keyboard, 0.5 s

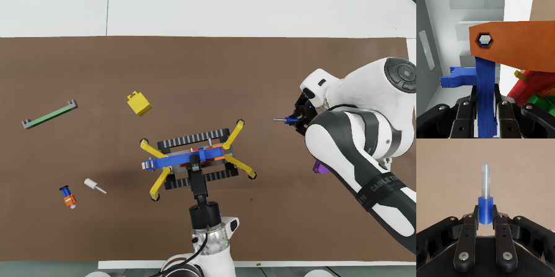R 277 669 136, -14 99 -3, 3 3 100, 22. L -32 547 8, -20 0 98, -1 100 0, 21. Camera 748, 0 99 11, 100 0 0

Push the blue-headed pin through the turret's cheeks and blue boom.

R> a38 r22 s46 k3 e13 j3 x21 L> x21
